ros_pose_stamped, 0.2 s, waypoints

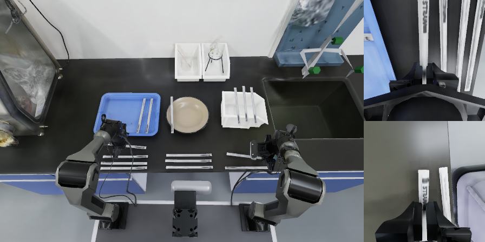R 245 -369 47, 2 -1 -100, -99 12 -3, 4. L 298 291 54, 6 8 -99, -99 10 -6, 5. Camera -82 -7 970, 49 2 -87, 1 -100 -1
right_pose: {position: {x: 0.2454, y: -0.3691, z: 0.0471}, orientation: {x: -0.663, y: 0.748, z: -0.012, w: 0.006}}
right_gripper: {position: 0.0045}
left_pose: {position: {x: 0.2977, y: 0.2910, z: 0.0545}, orientation: {x: -0.670, y: 0.741, z: 0.008, w: 0.050}}
left_gripper: {position: 0.0052}

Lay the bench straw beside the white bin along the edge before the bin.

right_pose: {position: {x: 0.2434, y: -0.3671, z: 0.0231}, orientation: {x: -0.712, y: 0.702, z: -0.004, w: 0.003}}
right_gripper: {position: 0.0000}
left_pose: {position: {x: 0.2896, y: 0.2929, z: 0.0225}, orientation: {x: -0.712, y: 0.700, z: 0.034, w: 0.030}}
left_gripper: {position: 0.0000}
